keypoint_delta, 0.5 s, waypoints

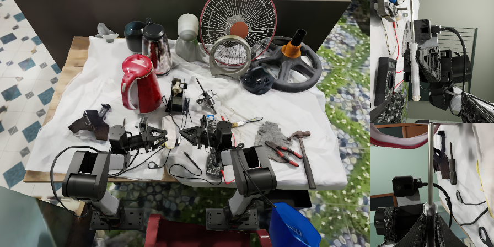R 6 845 429, -93 15 33, 11 99 -13, 10. L -68 819 399, 96 4 27, 3 -100 5, 53. Camera 968, 2 87 49, 100 -2 0

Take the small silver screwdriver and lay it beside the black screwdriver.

R496484495503476505496457512 L531496490498487502502496507
